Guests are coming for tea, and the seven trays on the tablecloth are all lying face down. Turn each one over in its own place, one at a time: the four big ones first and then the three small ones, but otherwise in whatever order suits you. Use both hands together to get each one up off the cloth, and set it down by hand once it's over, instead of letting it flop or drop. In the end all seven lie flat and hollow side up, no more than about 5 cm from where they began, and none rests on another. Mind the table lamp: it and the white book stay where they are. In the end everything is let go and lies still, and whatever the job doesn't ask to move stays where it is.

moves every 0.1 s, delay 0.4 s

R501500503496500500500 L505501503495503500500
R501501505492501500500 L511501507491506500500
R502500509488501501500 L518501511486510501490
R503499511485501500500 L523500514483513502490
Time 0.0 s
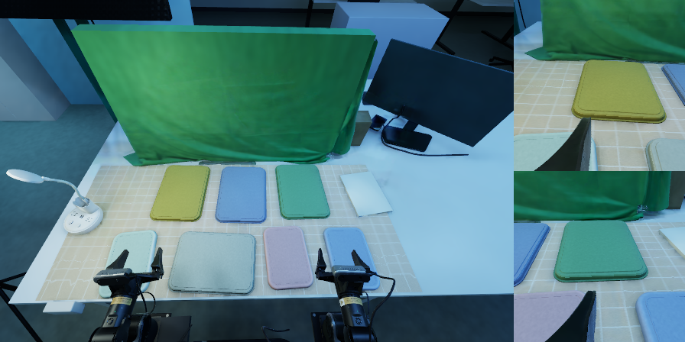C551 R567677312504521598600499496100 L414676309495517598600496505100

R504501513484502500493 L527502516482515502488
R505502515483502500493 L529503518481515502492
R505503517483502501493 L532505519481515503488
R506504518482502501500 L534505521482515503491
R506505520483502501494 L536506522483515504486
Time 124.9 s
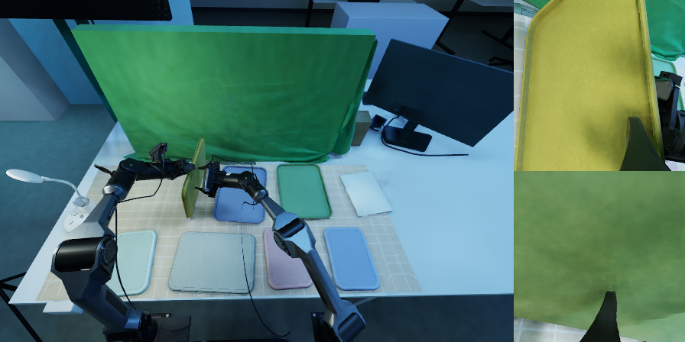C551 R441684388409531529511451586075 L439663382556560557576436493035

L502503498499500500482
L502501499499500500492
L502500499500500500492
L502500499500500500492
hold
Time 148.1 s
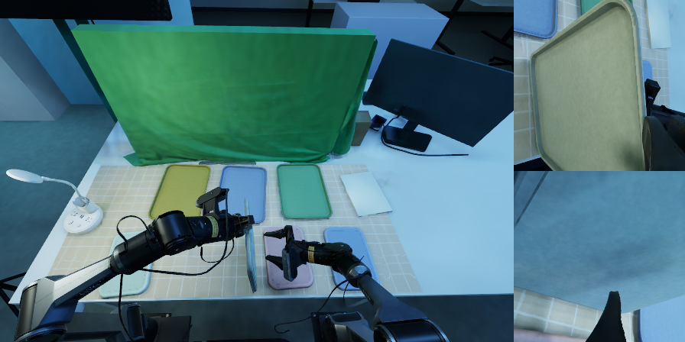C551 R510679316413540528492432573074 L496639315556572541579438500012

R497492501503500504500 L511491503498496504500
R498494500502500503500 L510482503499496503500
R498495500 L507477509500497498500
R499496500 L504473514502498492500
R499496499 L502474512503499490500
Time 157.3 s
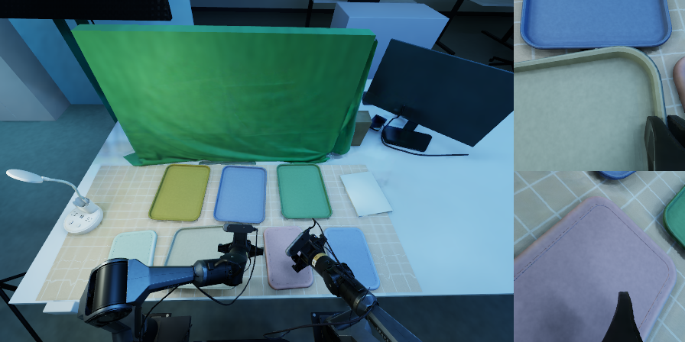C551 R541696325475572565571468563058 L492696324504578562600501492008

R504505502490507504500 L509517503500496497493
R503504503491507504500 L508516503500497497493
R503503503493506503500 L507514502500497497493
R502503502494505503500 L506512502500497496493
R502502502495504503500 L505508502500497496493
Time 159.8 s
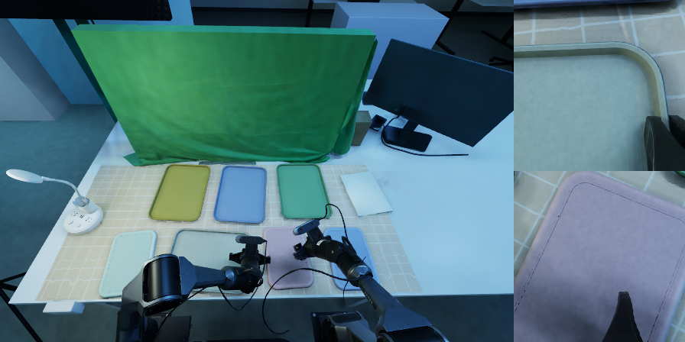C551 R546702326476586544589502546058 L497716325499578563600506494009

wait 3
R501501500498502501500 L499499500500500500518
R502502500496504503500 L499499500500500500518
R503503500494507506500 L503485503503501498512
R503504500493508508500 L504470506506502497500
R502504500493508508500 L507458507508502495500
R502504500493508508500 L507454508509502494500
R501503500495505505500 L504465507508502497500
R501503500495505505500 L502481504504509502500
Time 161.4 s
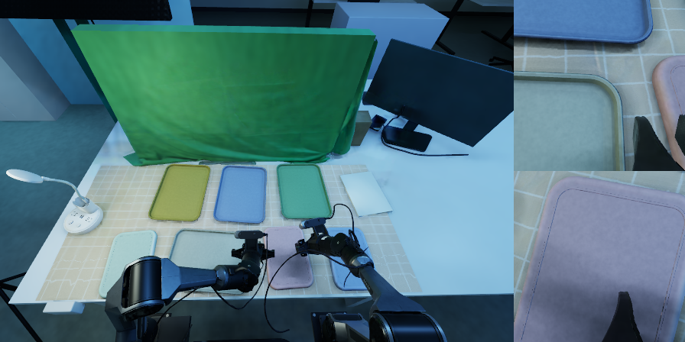C551 R548705327471588537594519530058 L503702325512574566599491492025

R501504500494506507500 L501505498501527506494
R501504500495505506500 L502505497502527506500
R500502499497503504500 L503505497503528505500
L502505497503527505500
L503505496504528504492
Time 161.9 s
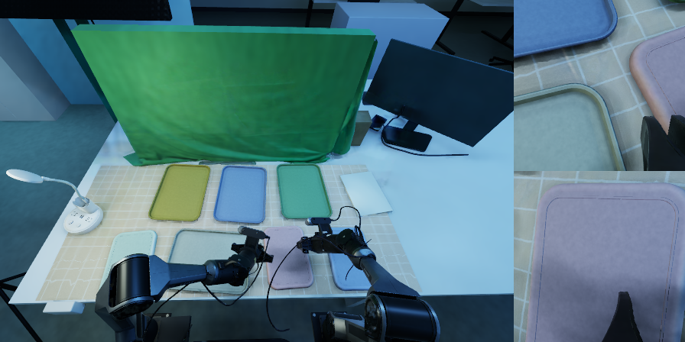C551 R550707327465588531593532516058 L504703324528577557593494463011

R499500499 L503506495505527504492
L502507494505526502500
L502507494505526502500
L502507494506527501500
L503507494507527501500
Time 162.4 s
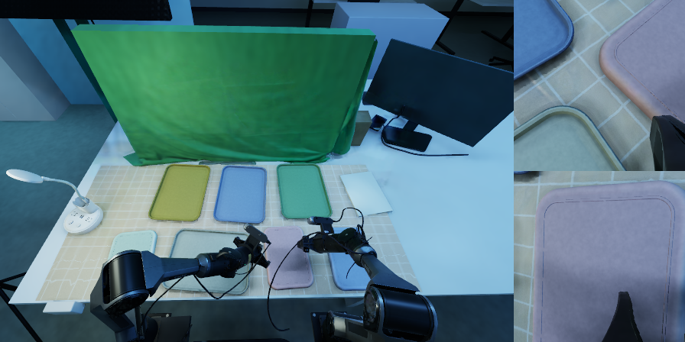C551 R550708327463588530593535512058 L507705323545577546575496434000

L501507496506520501500
L500509495506519501500
L500511494506520501500
L499511494506517501500
L499511494505515500500
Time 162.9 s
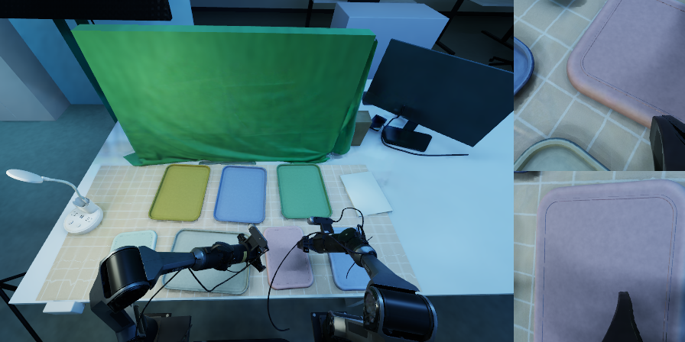C551 R550708327462588530593536512058 L509705322559573534552497415000

L498510496505513500500
L497509496503510501500
L496508497502507502500
L496507497502504502500
L496507497502503502500
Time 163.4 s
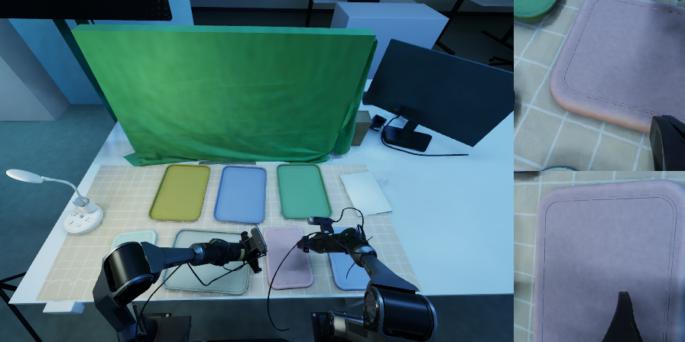C551 R550708327462588530593536512058 L511707320567570526535501406000

L496507498502503502500
L496507497501503503500
L496506497501502502500
L497504499
L498502500
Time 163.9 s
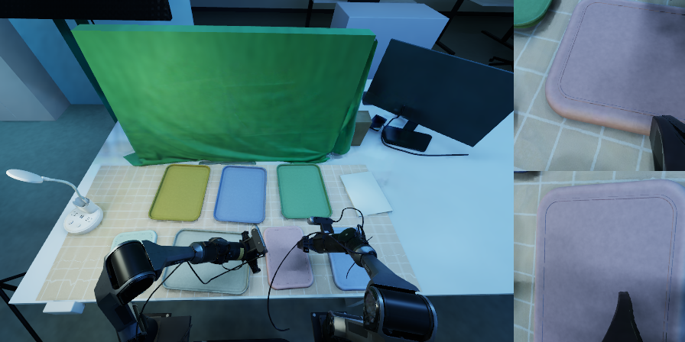C551 R550708327462588530593536512058 L511708320568569524531503405000

hold
hold
hold
R499515496494500498500 L497510499498500502500
R500527493489500497500 L495518498497500505500
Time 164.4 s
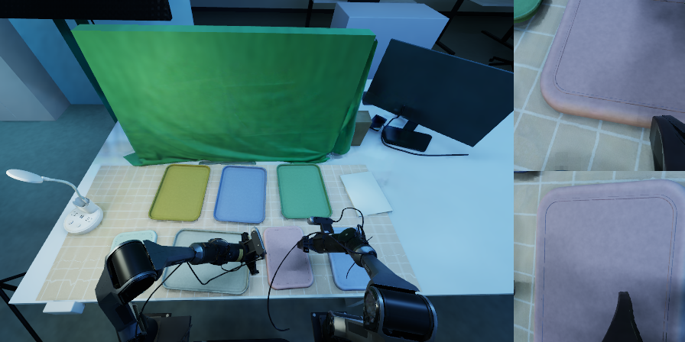C551 R550708327462588530593536512058 L510709319567570523529504404000

R501528493488500496500 L494519498497500505500
R503522494491500496500 L494520498497500505500
R504516496494500496500 L494520498497500505500
R503511498497500497500 L496515499498500504500
R503505500 L497508499
R503504500 L499502500
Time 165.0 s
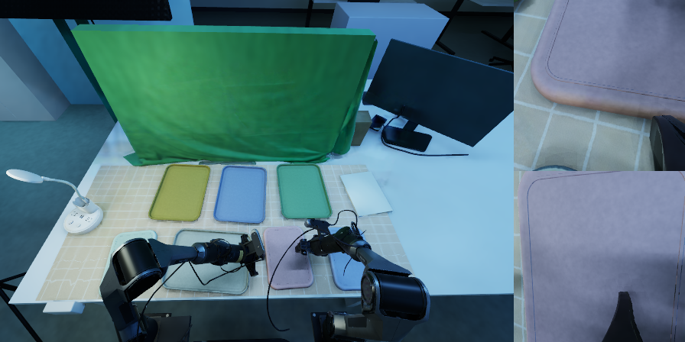C551 R549715324463591518593536507058 L509715319564574521529502404000

R500504499 L499502501
R497505498 L499502501
R493504497
R492504497 L499501501
R491503496
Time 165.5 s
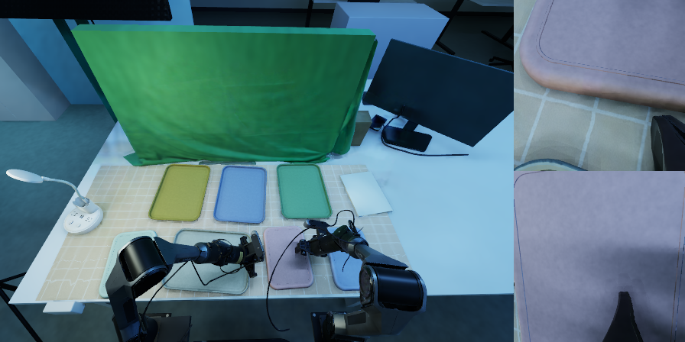C551 R549716324464592516593536506058 L508718318562576519529501404000

R492503496
R494503495
R494502495
R493502495
R493502495
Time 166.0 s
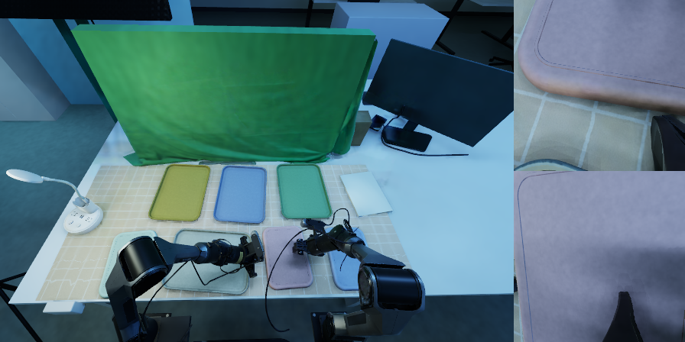C551 R546716325465592517594535507058 L508718318562576519529501404000

R494502494
R494501493
R494501493
R494501493
R494501493
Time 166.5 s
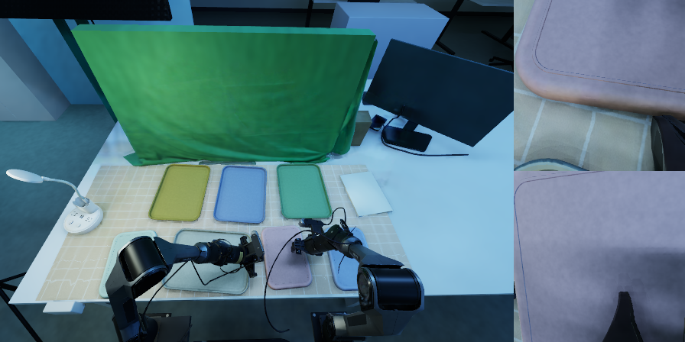C551 R545716326466593518594533506058 L508718318562576519529501404000

R495501493
R495501493
R495501493
R495501493
R496501493
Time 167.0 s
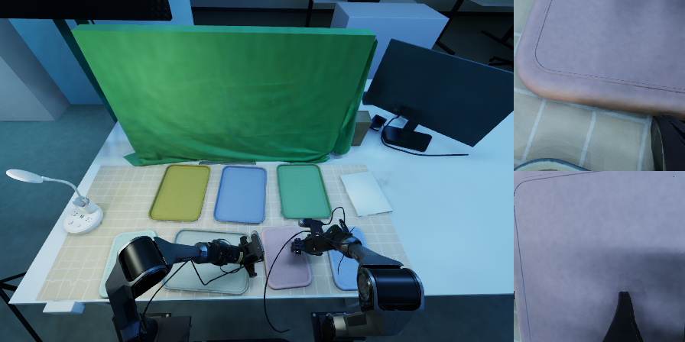C551 R545716326467593518595532507058 L508718318562576519529501404000

R496501493
R495501493
R496501493
R496501493
R496501493
R492501492
R488501491
R488496491
R488491491497499502500
R489484492497499503500 L502501498
R489479494498498503500 L502501498
R488473495498498504500 L502501498
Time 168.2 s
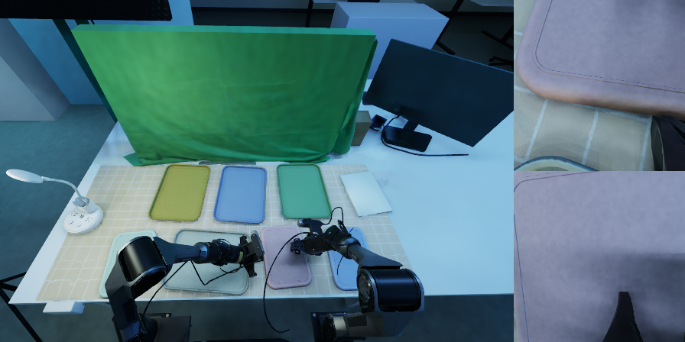C551 R545716326469593520595530507058 L507718319561576520529502404000

R486469496498498504500 L502501498
R486467495498498504491 L502500497
R485466494497498504491 L502499497
R484468491496498503488 L503499497
R482470489495498503492 L503498497
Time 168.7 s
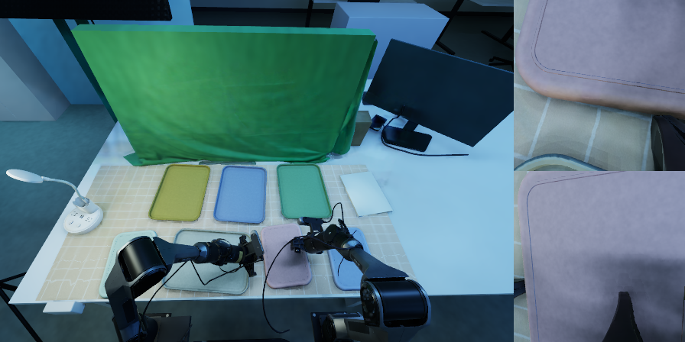C551 R544709326469593521595530508058 L507718319561577520529502404000

R481473487495498503490 L504497497
R480475487495498504492 L504496497
R479477487494498504489 L505495497500502497500
R478478487494499503492 L505495497501504495500
R477481487494499503490 L506495497502504493500
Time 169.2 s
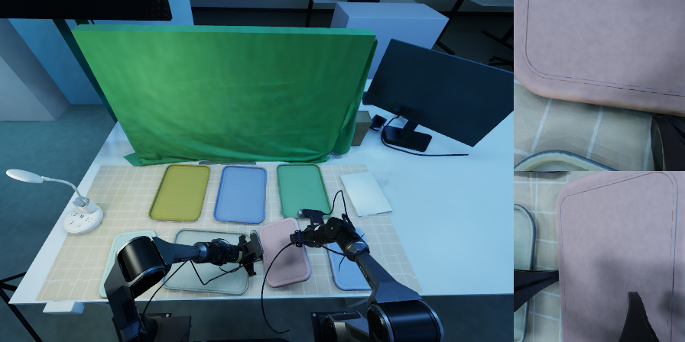C551 R541696327469592522595530511043 L506718319560577521530502405000

R477484486493499502493 L506494497502504492500
R478488487493499502491 L506494497502504491500
R479491487493500501493 L507493497501504491500
R481495488493500500492 L507493497501504491500
R484499488493500500495 L508493497501503491500
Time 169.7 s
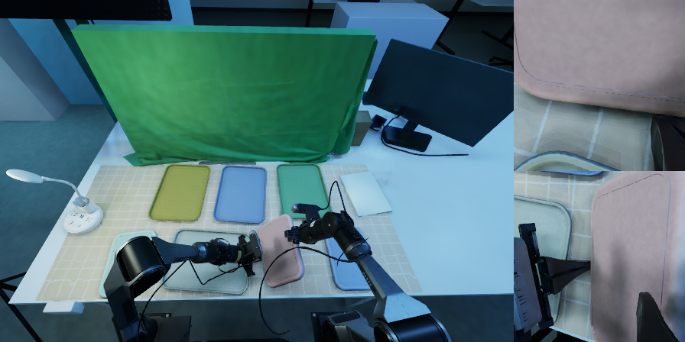C551 R533685325466592520594532513028 L506718319562575521527504404000

R491503490494501499500 L508493497501503492500
R494505492495501498495 L508493497500502493500
R495506493495501498495 L507493497500502493500
R496507494495501498500 L507492497500502493500
R499508495495501497500 L507492497500502494500
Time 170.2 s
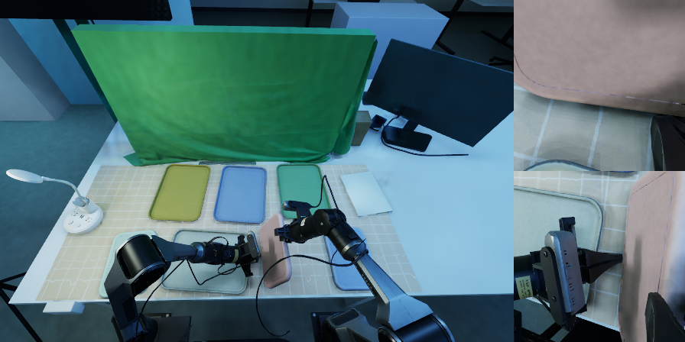C551 R525679322463591518593535512019 L506718319567571520524505403000

R500508496495501497500 L506493498501502494500
R499508497495501497500 L506493498501502495500
R500509498496501497500 L505493499501502496500
R503510500496502496500 L504494500501501497500
R506511502496503496500 L503495500
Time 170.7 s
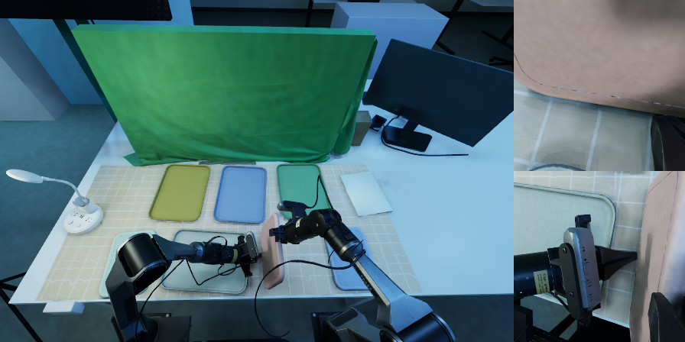C551 R521678321462591517592536511015 L506718319570569519523503403000

R507511502497503496500 L503496500
R507511503497502496500 L501497501
R507511503498502497500 L501498501
R507511503498501497500 L501498501
R507511503498501497500 L501498501
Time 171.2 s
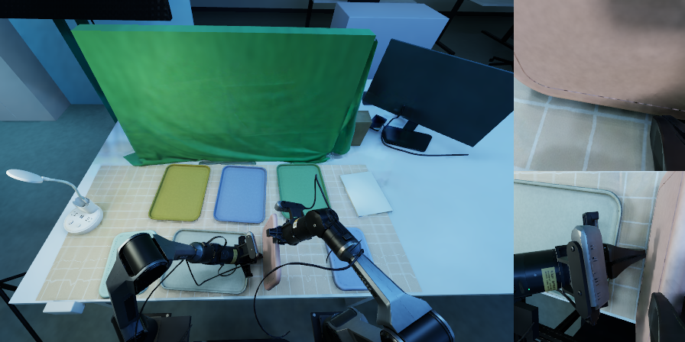C551 R519677320462591515592537509015 L507717318572567519522503403000

R506509503498501497500 L501498501
R506509502498502497500
R505508502498501498500
R505508502
R505508502
R504508502
R504508502
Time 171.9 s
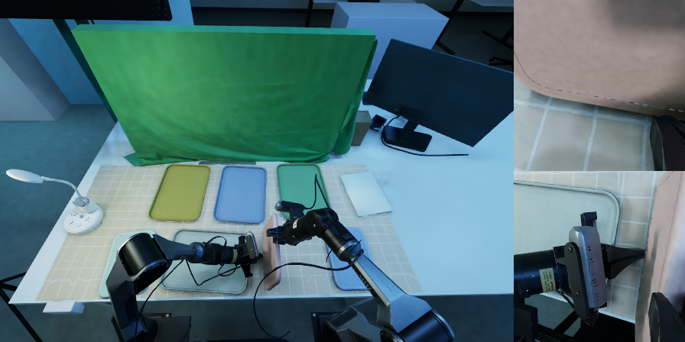C551 R520677320463591516593536509014 L507717318572566519522503403000

R504508502
R504508502
R504508502
R503508502
R503507502
R503508502
R504508502
R504508502
R503508501 L499499500501501499500
R502508500 L499498500
R500508499499501498495 L498496500501502497500
R500509498499502498495 L498494500501502495500
R498508498 L492485498502505494515
R498508498 L486478496503507493515
R498508498498502498500 L482474494503508493530
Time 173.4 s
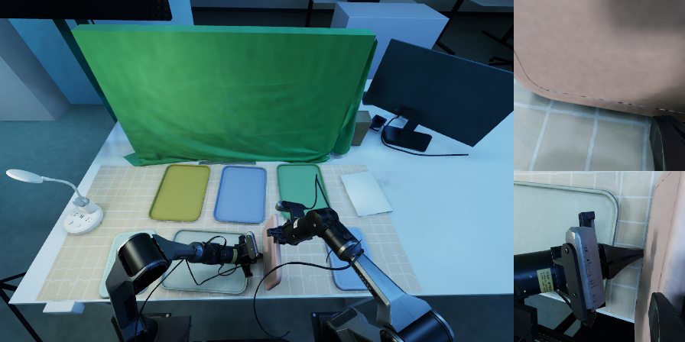C551 R520677320463592515593536509012 L507716319573565519522504402000

R498508498498502498500 L478478493502508493521
R497508498498502497500 L479481493501508493530
R496508498498501497500 L481482494501509491522
R495507499498501497500 L486485495501508490530
R494507499498502498500 L489488495501508489521
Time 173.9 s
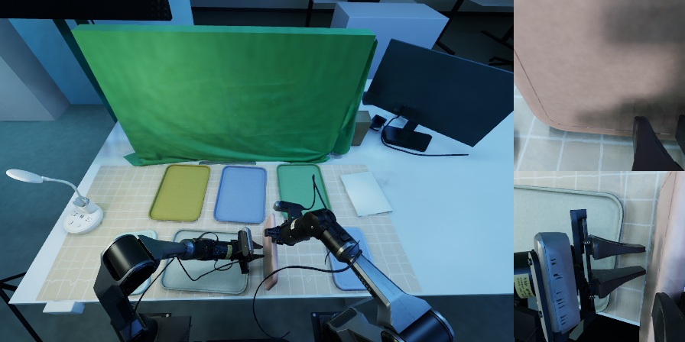C551 R518677320463591517593537507009 L506703319584551515512509401034

R492504501498502498500 L493495496500505492509
R489501502498502498500 L496501496500503496500
R490497504 L496508497499501500500
R491494504 L496512499
R491485504501502499500 L495514500498499503500
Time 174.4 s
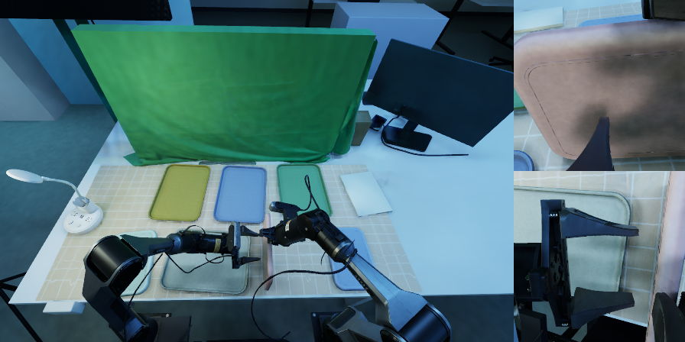C551 R513678319464592516593536504009 L504690319594532507503513401076

R490477504 L495515500497499503500
R493477505503502502500 L495515501497499503500
R494475508504502509500 L495514502497498504500
R494474509505501515500 L494514502498498504500
R499476509507501519500 L495512501498498504500
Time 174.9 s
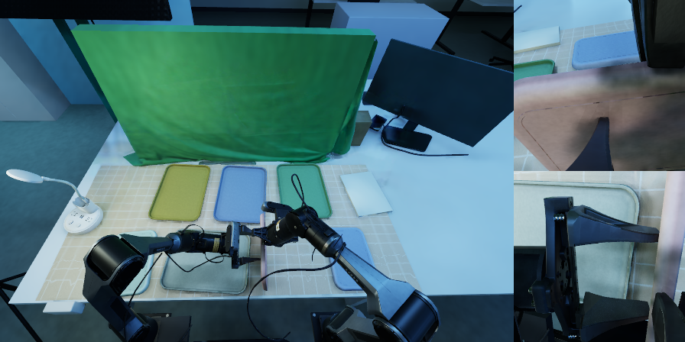C551 R509677317468594511595532502009 L504689318596529504500514401076

R504480508509502519500 L495511501498498504500
R506484509510503517500 L496509500498499503500
R506486510510503514506 L498506499
R505487511510503512506 L499503499
R505489511510503511500
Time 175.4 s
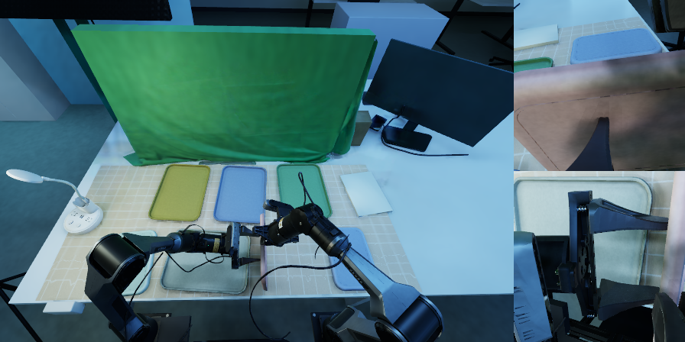C551 R509674316456589510590544500009 L504691318595530504501513401076

R505490511510504510500
R505490511511504510500
R503488512510503507500
R501486512509503505500
R501485513508503504500
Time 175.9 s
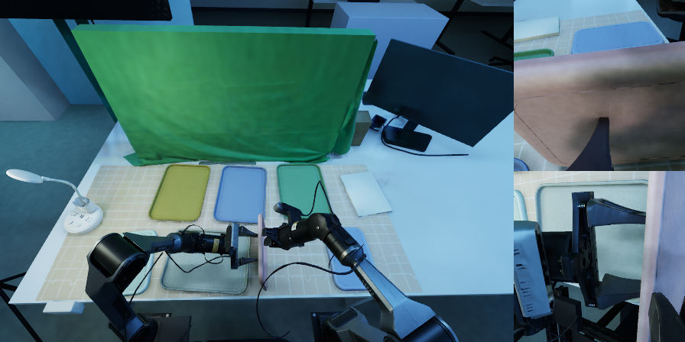C551 R512675316445583514583555499014 L503692318595532505501512401076

R501486512508503503500
R501486512508503503500
R501486511508503503500
R501489509506502502500
R500493506504501501500
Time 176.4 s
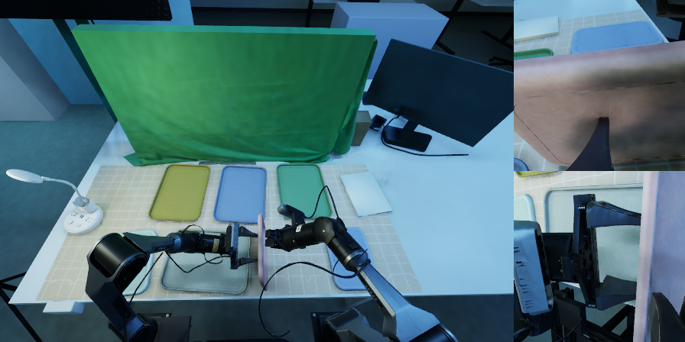C551 R513675316442580516581559499014 L503692318595532505501512401076

R500495504
R500496503
R499497502
R499498501
R500498501
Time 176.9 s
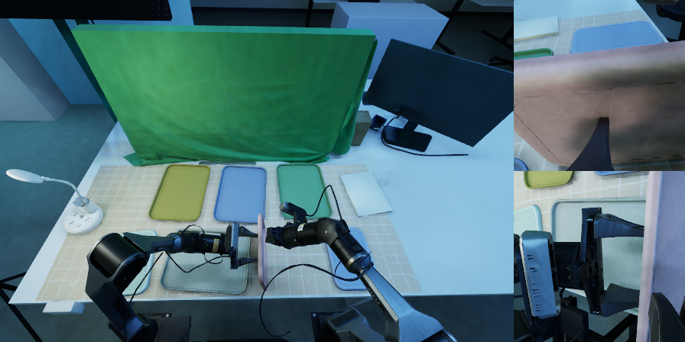C551 R513673318441578521580560501014 L503692318595532505501512401076

hold
hold
hold
hold
R498507499503503501521
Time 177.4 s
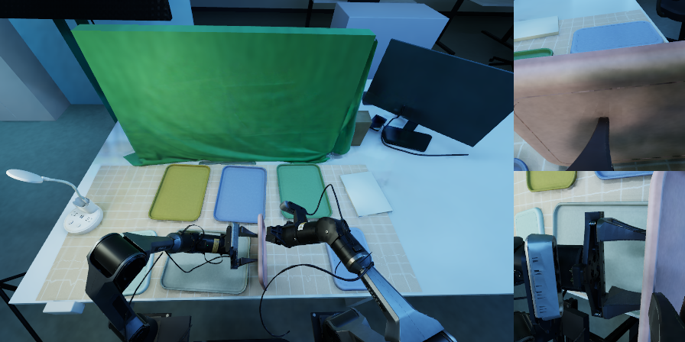C551 R513672319441577523580561502014 L503692318595532505501512401076

R496513499506506501521
R493519499508508501518
R491520499507508501509
R494515500505506500500
R493511500502503499500
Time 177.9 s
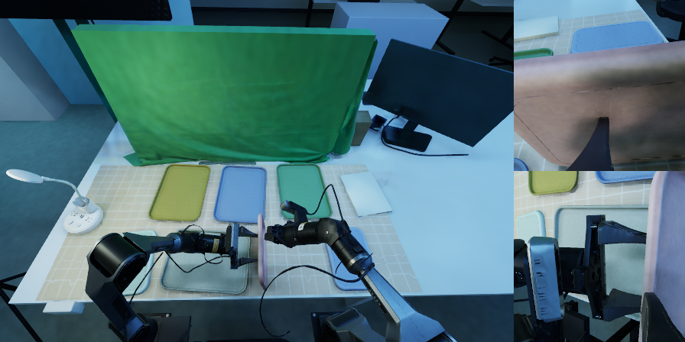C551 R512672319441576527579561503034 L503692318595532505501512401076

R492509499
R492509499
R494511499499501498492
R495513500499501498492
R495514500499501498495
